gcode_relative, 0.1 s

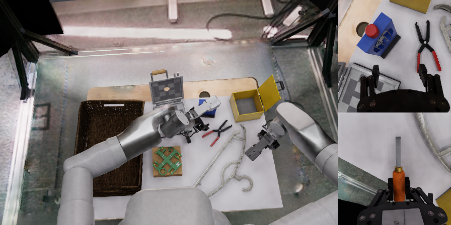R 375 -398 48, 1 0 -100, 79 62 1, 18. L 478 -143 121, 40 -46 -79, -85 -50 -14, 65. Camera 14 -5 1238, 41 -1 -91, -7 -100 -2

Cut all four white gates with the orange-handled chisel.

T1 G91 G1 X0.0 Y-0.4 Z-0.4 A-0.2 B0.3 C-9.3 S0.0
T2 G91 G1 X8.6 Y9.1 Z9.5 A1.4 B-1.2 C-0.9 S65.7
